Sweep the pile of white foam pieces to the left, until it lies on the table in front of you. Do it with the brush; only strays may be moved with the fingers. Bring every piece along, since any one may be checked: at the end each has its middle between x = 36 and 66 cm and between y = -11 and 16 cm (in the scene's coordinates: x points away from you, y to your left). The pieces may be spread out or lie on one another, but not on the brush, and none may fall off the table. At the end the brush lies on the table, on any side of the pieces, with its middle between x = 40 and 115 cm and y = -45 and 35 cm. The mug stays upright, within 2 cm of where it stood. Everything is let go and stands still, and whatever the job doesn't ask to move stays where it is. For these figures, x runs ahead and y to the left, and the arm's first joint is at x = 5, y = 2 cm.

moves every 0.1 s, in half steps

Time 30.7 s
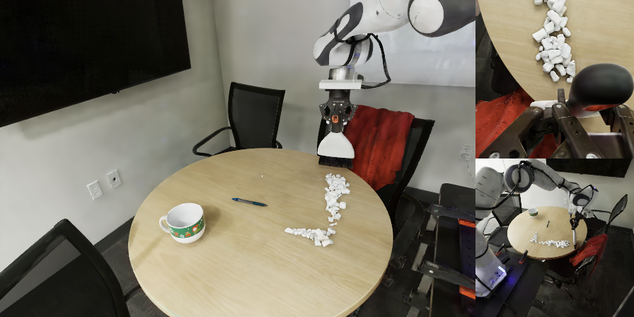C529 R583610483489596473410502545039e605501390

R434518442497498508490
R429516422500500509490
R435512415500502509490
R438510407502502508490
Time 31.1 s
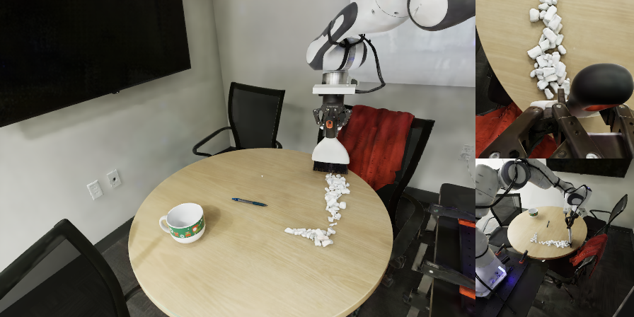C529 R575612474490595472409503542039e601497385

R441506404500502509490
R445506404500502509490
R446506401500502509490
R446506401502502508490
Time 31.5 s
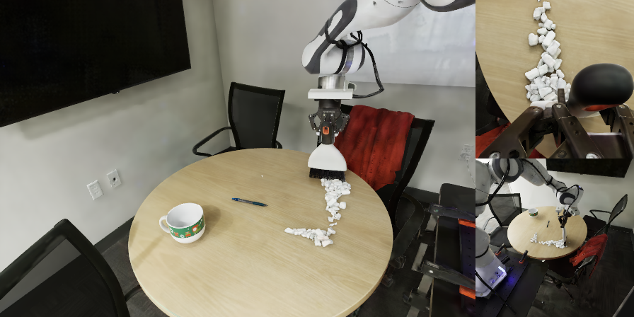C529 R569612463490595471409503541039e599491379

R448506405502500508490
R447506403502500508490
R449506402502500508490
R452506405501500506490
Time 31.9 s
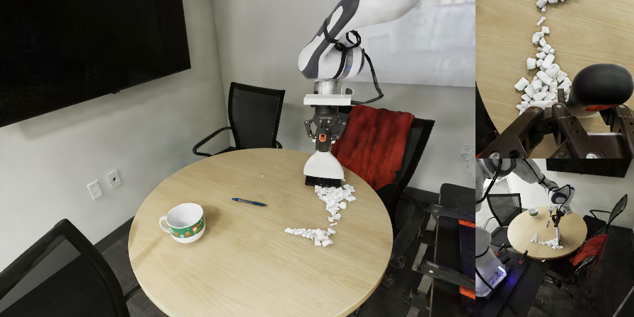C529 R562612450490595471408502539039e598484372

R454506404501500506490
R454504404501500506490
R456504408501500506490
R457504405501498506490
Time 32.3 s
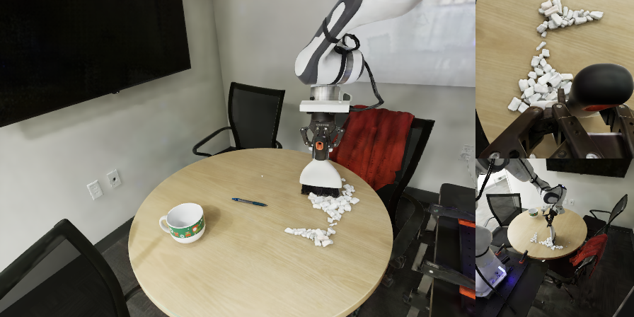C529 R555612435490595471407502537039e598479365

R457504405501498506490
R460504408
R459502406502500505490
R459502406502500505490
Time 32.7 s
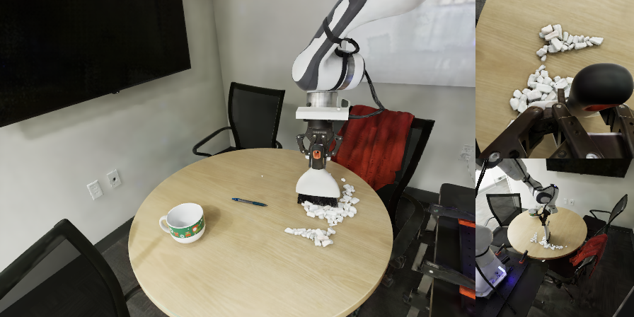C529 R550613422491595471406502534039e599475359

R462502407
R462502407500500504490
R464502407500500504490
R464502411500500504490
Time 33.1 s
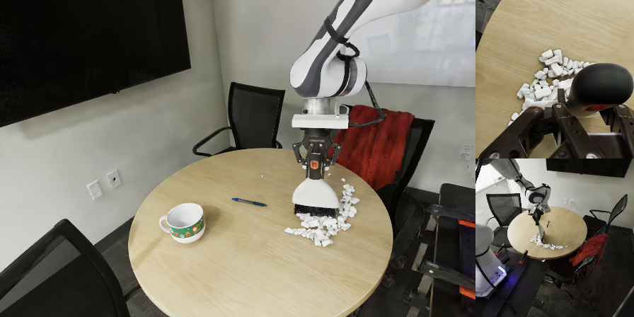C529 R545612410492595470405502532039e600472354

R463502409502500505490
R464502407502500505490
R466502410
R467502408500500504490
